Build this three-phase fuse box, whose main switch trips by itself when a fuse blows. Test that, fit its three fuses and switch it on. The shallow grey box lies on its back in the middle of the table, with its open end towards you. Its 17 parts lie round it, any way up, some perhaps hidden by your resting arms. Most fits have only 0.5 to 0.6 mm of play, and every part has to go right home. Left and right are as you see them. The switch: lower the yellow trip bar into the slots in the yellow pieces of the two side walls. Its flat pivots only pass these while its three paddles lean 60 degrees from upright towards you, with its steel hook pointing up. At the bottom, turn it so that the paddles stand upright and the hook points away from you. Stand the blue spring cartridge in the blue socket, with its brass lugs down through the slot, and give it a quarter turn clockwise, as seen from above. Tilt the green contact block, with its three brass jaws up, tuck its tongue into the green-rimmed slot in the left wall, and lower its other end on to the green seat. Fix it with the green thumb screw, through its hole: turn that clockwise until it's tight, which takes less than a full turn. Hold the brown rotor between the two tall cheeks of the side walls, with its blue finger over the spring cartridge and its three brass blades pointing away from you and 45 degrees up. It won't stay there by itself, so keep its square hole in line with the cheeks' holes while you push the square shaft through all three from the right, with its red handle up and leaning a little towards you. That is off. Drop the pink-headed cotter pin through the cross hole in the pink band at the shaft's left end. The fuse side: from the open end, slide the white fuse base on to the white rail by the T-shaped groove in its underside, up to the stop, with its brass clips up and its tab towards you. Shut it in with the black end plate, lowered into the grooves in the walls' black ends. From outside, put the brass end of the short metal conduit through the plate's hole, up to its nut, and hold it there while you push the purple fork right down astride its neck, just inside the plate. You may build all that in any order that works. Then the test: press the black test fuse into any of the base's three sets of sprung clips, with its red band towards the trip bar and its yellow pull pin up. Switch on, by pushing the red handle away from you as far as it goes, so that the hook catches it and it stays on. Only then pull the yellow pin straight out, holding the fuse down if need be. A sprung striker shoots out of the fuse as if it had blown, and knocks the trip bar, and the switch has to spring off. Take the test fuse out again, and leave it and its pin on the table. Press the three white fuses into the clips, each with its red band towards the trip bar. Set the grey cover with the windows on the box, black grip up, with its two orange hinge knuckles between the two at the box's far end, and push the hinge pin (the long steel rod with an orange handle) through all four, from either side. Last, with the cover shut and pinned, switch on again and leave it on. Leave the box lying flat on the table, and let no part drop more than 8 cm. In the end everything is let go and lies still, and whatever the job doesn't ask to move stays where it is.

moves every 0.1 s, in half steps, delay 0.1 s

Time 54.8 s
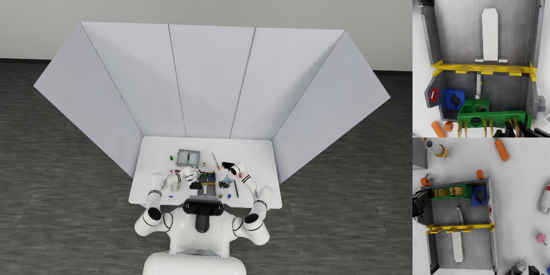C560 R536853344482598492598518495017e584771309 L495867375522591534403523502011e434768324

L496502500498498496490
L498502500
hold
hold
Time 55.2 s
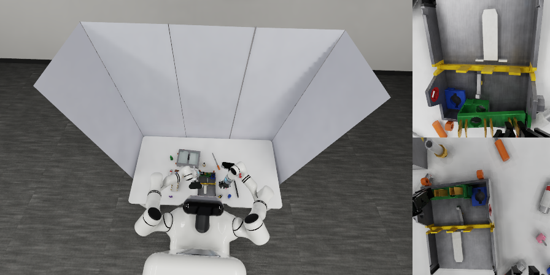C560 R536853344482598492598518495017e584771309 L495866375524591533403525501011e433768324

L496502500
L494504500
L492504500
L492504500
L492504500
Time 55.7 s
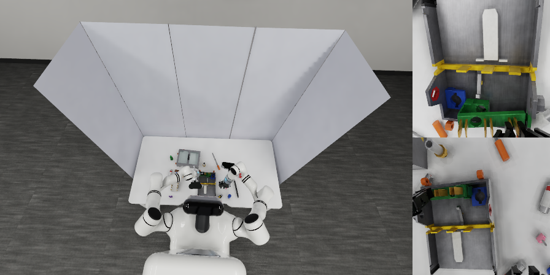C560 R536853344482598492598518495017e584771309 L495866375525591533403526501011e433768324

L492504500
L492504500
L492504500
L492504500
L492504500
L492504500
L492504500
L492504500
L492504500
L492504500
L492504500
L494502500
L494502498
L494502498502496502490
L496502500
L502500500
L504500500502498498490
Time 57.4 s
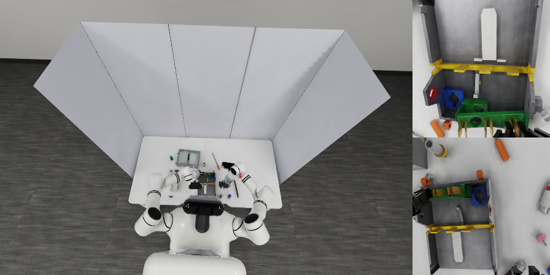C560 R536853344482598492598518495017e584771309 L494867375524591534403525500011e433768323

L504500500
L506498498
L504498498502498500490
hold
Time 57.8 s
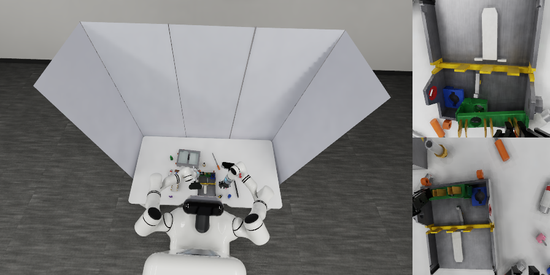C560 R536853344482598492598518495017e584771309 L494867375523591535403525499011e433769323

L504500498
L502500500502500502490
L500500500
L498500498500500502490
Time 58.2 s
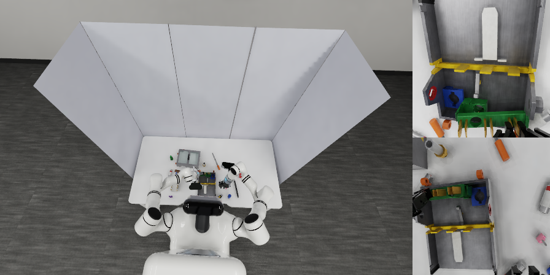C560 R536853344482598492598518495017e584771309 L494867375523590536403525499011e433769323

hold
hold
hold
hold
L500502500500500506490
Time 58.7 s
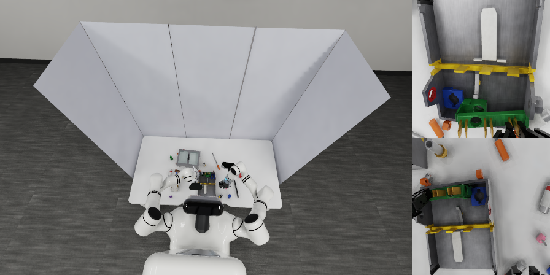C560 R536853344482598492598518495017e584771309 L494867374522591536403524499011e434769323

L502502500499500512490
L502502500499500514490
L502504500501500514490
L502504500501500512490
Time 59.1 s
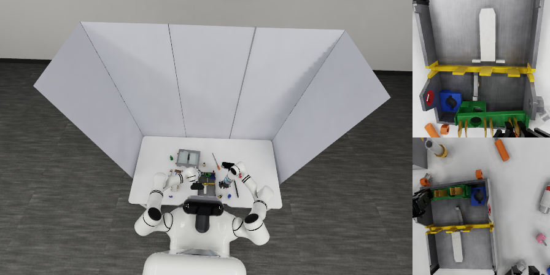C560 R536853344482598492598518495017e584771309 L494867374515592536401517499011e438768324

L502502500501500512490
L502504500499500512490
L502504500499500510490
L502502500501500510490
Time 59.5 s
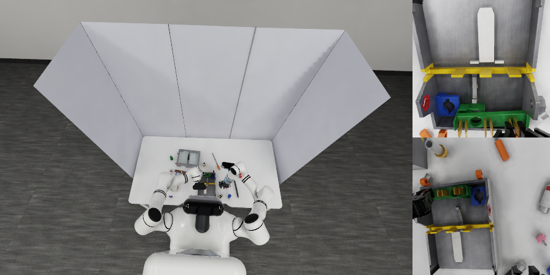C560 R536853344482598492598518495017e584771309 L495868374508593536400508499011e445767325

L502502500501500510490
L502502500500500508490
L502502498e522488505
L502502498500500504490e520486507
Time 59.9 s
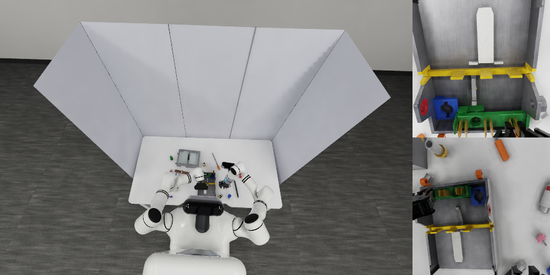C560 R536853344482598492598518495017e584771309 L495868374502593536400503499011e450766325

L502502500500500506490
hold
hold
hold
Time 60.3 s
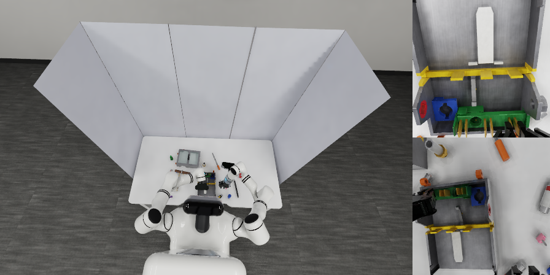C560 R536853344482598492598518495017e584771309 L495868374500593536400500499011e453765325

hold
L500502500500500500514
L500502500500500500506
hold
L508500498
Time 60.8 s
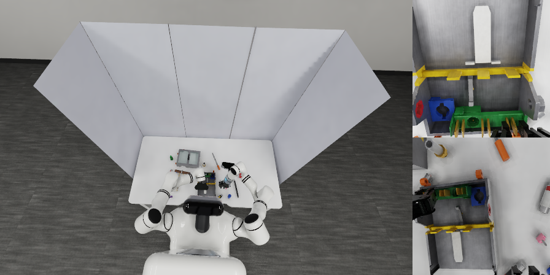C560 R536853344482598492598518495017e584771309 L494868375499593536400499499018e453765325

L506500498
L506500500
L504498500
L504484494
L503470488
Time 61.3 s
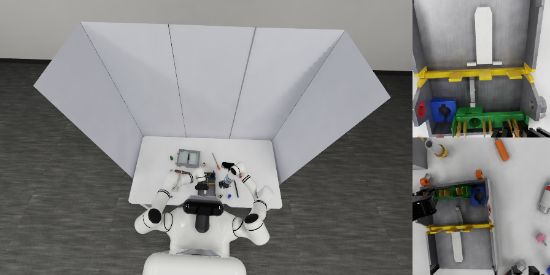C560 R536853344482598492598518495017e584771309 L495868374499593536400500499017e453764325

L499448486
L499430484
L502404492502502500512
L502388498502502500512
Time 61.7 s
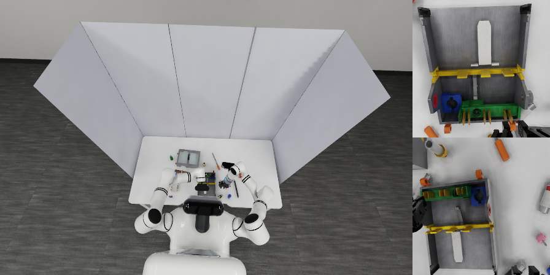C560 R536853344482598492598518495017e584771309 L495856370499593536400500499019e448759329

L504380502502502500508
L504378500
L506376502504502500500
L504376502
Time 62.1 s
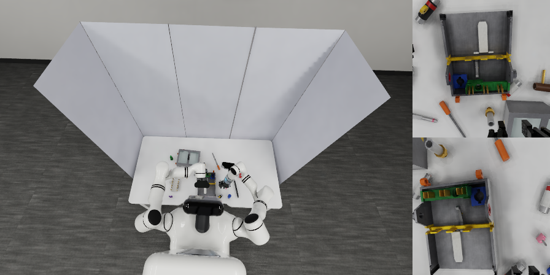C560 R536853344482598492598518495017e584771309 L496831370500593537400500501028e444746335

L502378500
L498378500502502500500
L480380503504504500500
L464384504
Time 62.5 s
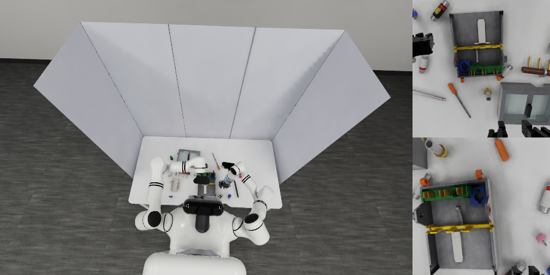C560 R536853344482598492598518495017e584771309 L495806369501593538400500502028e442732337

L438398508500502502500
L423410511500504502500
L401434514500502502500
L391450515498502502500
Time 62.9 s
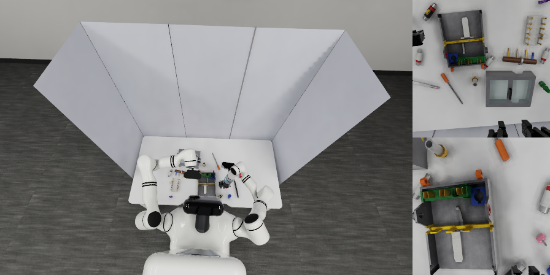C560 R536853344482598492598518495017e584771309 L482786371501592538400498506028e430720335

L381470515
L379480515498500500500
L377494515496500502500
L379500515496498502500e419514451
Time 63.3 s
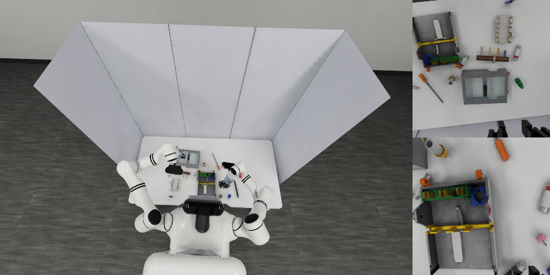C560 R536853344482598492598518495017e584771309 L458780374500593537400497509028e411717328

L379506515496498500500e427518448
L377512515496498500500
L379518517498498500500
L381522519498498500500
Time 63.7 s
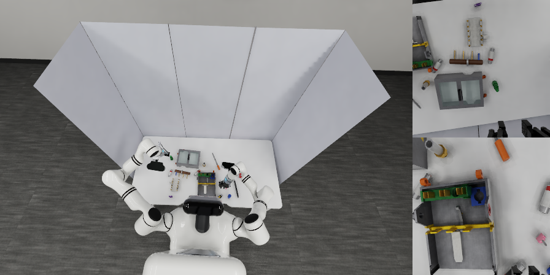C560 R536853344482598492598518495017e584771309 L433782378499594534401495511028e396720317

L381530521498498500500
L385536525500498500500
L402548528504500500500
L414556531
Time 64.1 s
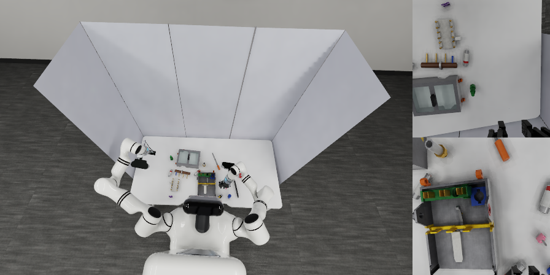C560 R536853344482598492598518495017e584771309 L410788383499594534401494513028e389724309

L446568531506500498500
L470576534510500497500
L504590536512502495500
L524600539514500495500
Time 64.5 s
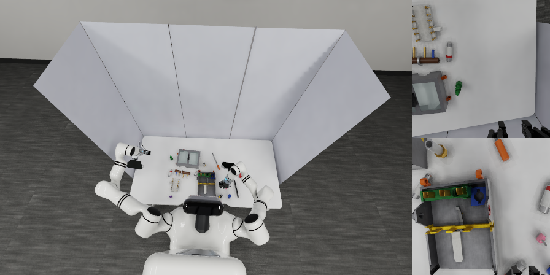C560 R536853344482598492598518495017e584771309 L400803390501592540401495514028e387733306

L548602537516502493500e516586497
L560598534516504495500e522588497
L568594532516502495500
L570592534516502495500
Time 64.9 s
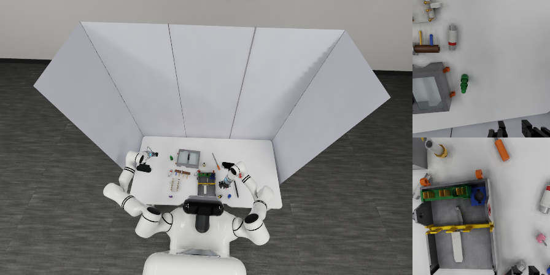C560 R536853344482598492598518495017e584771309 L409823398504586550401497514028e390749306

L570590532516504493500
L566586530516502493500
L555574523512500495500
L547560519510502497500
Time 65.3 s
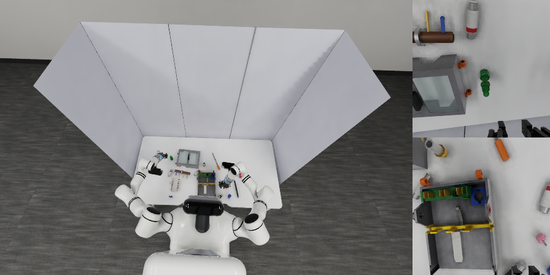C560 R536853344482598492598518495017e584771309 L423841405509580560401499515028e399763306

L533540516508502498500
L525526511
L510510505
L504502502
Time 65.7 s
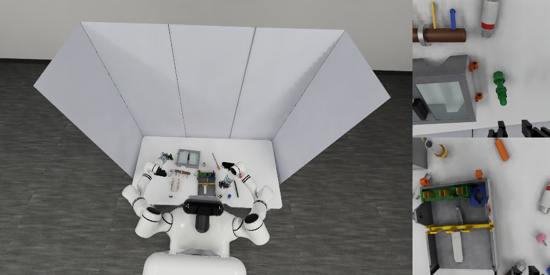C560 R536853344482598492598518495017e584771309 L429849408510577563401500516028e405769307

hold
hold
L498512498502506500500
L498524494502512500500
L493542488500518500500
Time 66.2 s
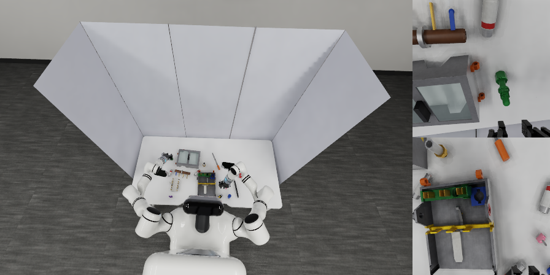C560 R536853344482598492598518495017e584771309 L430850408513577563402500520028e405770307

L493548488500524500500
L496546502500512496500
L505540518500502494500
L515530521500500494500
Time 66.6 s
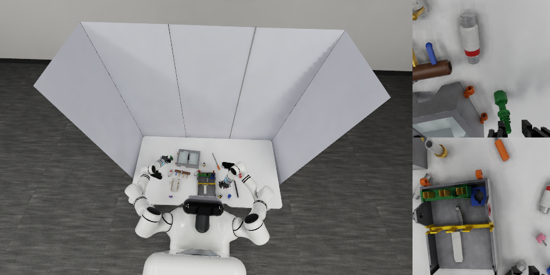C560 R536853344482598492598518495017e584771309 L428860406520577561406497535028e408770310

L515524519498498494500
L513518515
L515510511500496496500
L510504505500496496479
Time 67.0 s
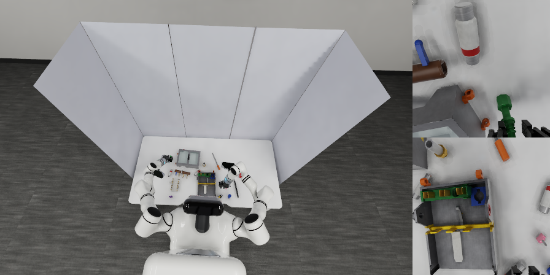C560 R536853344482598492598518495017e584771309 L429865410521577560406498535028e419771316

L504500502500500498479
L500500502500500498487
L500500502500498498492
L504498502500498498492
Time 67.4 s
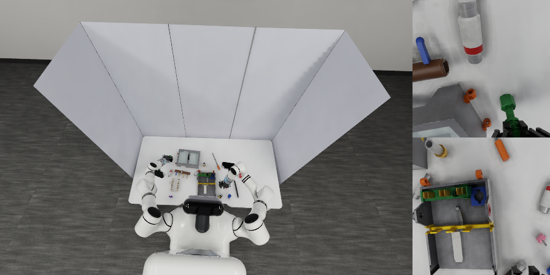C560 R536853344482598492598518495017e584771309 L430865410522577560406499535016e422771318

L504498500500500500492
hold
L496500500
hold
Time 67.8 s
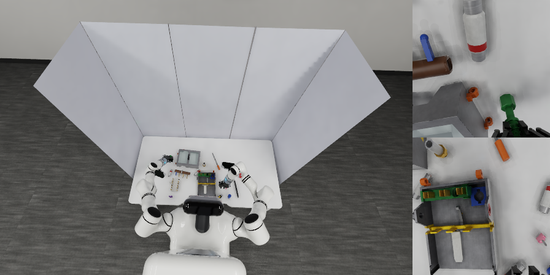C560 R536853344482598492598518495017e584771309 L431865410522577560406500535016e421771318

hold
hold
hold
hold
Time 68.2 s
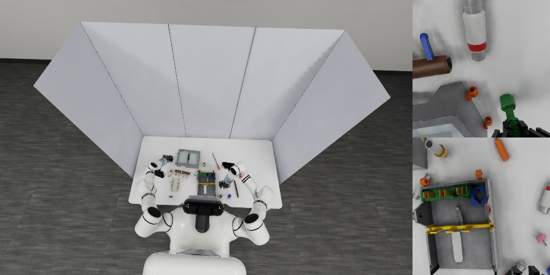C560 R536853344482598492598518495017e584771309 L431865410522577560406500534016e421771317

hold
R490498501500508504500 L500484500
R480496499499518510500 L500468500
R462492498497530520516 L496448498
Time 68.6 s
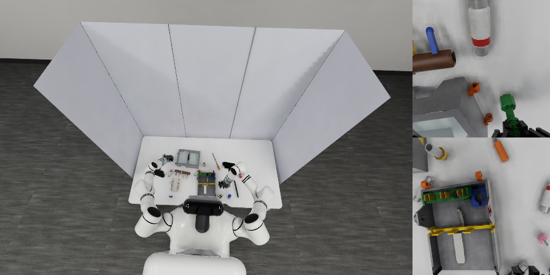C560 R535853344479598492598520491017e584771308 L431863411522577560406502533016e417770316

R448490497496540526516 L494434496
R438488496490548533509 L503436488500498494490
R430486496486552539500 L515448475497490484490
R428484494482552541500 L531462454490480469490
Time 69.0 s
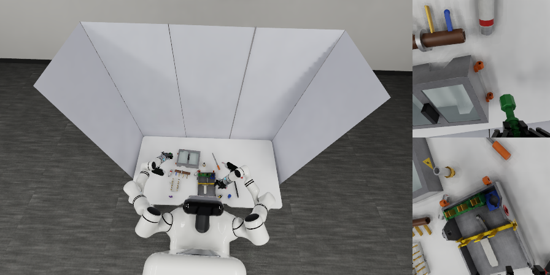C560 R524850344458591498584538460032e585776301 L433850409524576561405507530016e404766310

R428484494478552541500 L543466443487474457490
R430484496476548541500 L546480435485470451490
R430484494476544541500 L550488433483468449490
R442488495478534533500 L554500431479468445490
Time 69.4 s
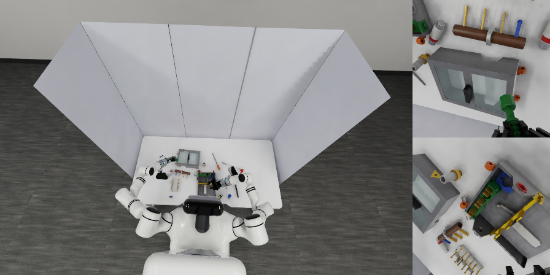C560 R510846345434575506549549428032e582784291 L442844397536572559409540507016e397766300

R452490495480526529500 L558506434477468445490
R466492500485518521500 L556516433473468446490
R476494497489512515500 L556520435473472448490
R488496501494508508500e512496499 L556526435469472446490
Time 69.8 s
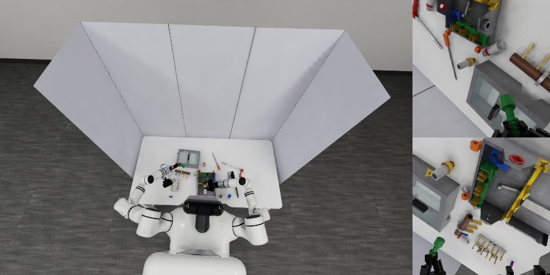C560 R501845344423563509527546415032e578787285 L454846383550565557433571478016e398773288

R496500498e520492505 L556530435467472446490
R506500504 L556530435465474448490
R504500504 L556528435463474448490
L556524437461476450490
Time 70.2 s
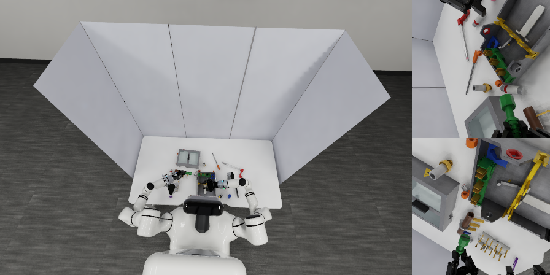C560 R500844344421561510524545414032e580786285 L466852369563557553469581449016e404781279

L556526435459478450490
Re515492509 L556522439459480452490e549528475
Re517490509 L554520439459480452490e547524479
R504500504 L547514447466486460490
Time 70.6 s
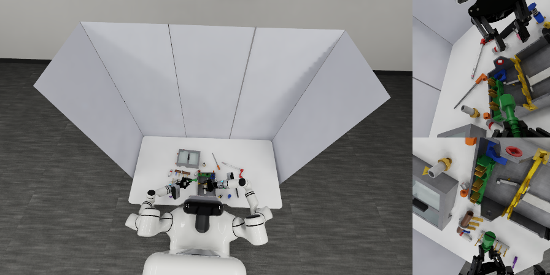C560 R500844344421561510524545414032e581786286 L477857356574548548506566425016e412786273

L538512458470490468490
L529506474479492479490
L519502483485494485490
L509500489494498492490
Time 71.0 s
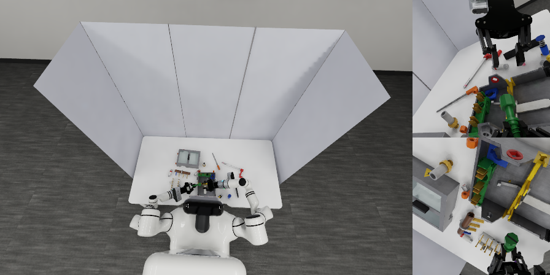C560 R500844344421561510524545414032e582785286 L484860348579542545523547415016e417788272

Re510494507 L504500498
Re508494508 L502498502
R504498504 L502498502
hold
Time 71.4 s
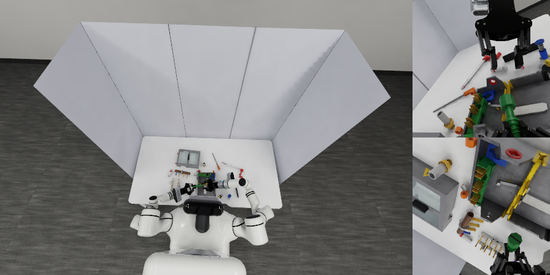C560 R500844344421561510524545414032e583785286 L485860347580541544524545414016e418789272

hold
hold
hold
hold
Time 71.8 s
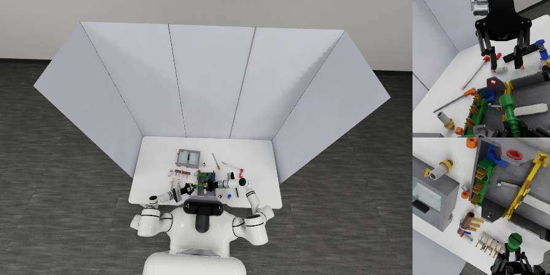C560 R500844344421561510524545414032e583785287 L485860347580541544524545414016e418789272

hold
R500512506502498500500
R501524510
R495538518502498500500
R491548525504496500500
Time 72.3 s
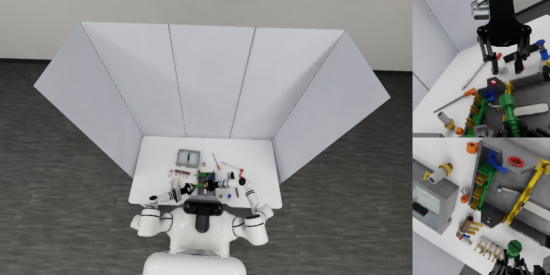C560 R501848346422562510526546415032e582785288 L485860347580541544525545414016e418789273

R477544519
R463534510
R462520502
R472514502e485496519
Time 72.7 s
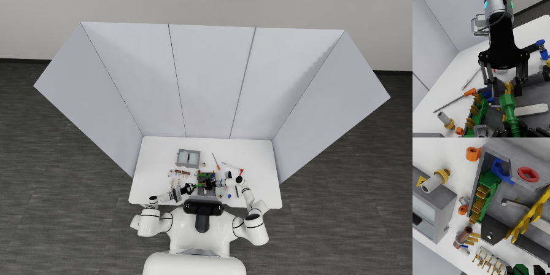C560 R497857349422562510527547416032e576785294 L485860347580541544525545414016e418789273

R480510501e493494518
R488506505
R496504504500500500478
R496502500500498500478
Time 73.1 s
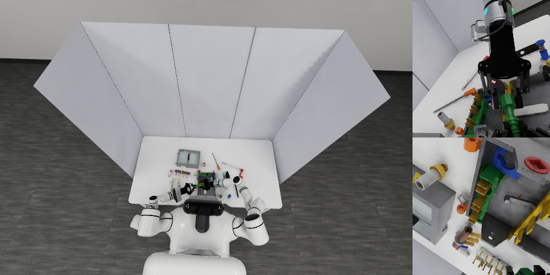C560 R494859349422562510527547416029e574784296 L485860347580541544525545414016e418789273

R496498498500500502486
R498500498500500500490
R498500498500500500490
R498500498498500500490
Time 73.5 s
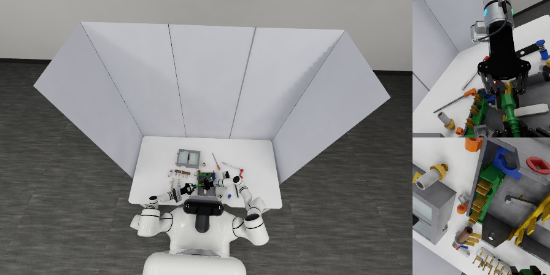C560 R494859350422562510527547416021e573784297 L485860347580541544525545414016e418789273

hold
hold
hold
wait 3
L500500500500500500514
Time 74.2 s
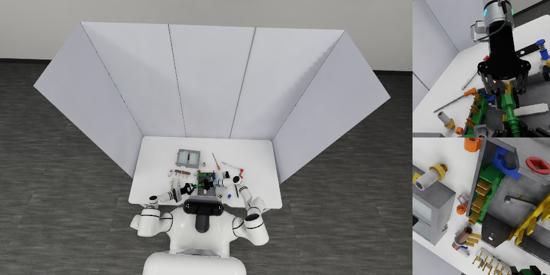C560 R493859350422562510527547416021e573784297 L485860347580541544525545414016e418789273

L500500500500500500508
L500500500500500500505
hold
hold
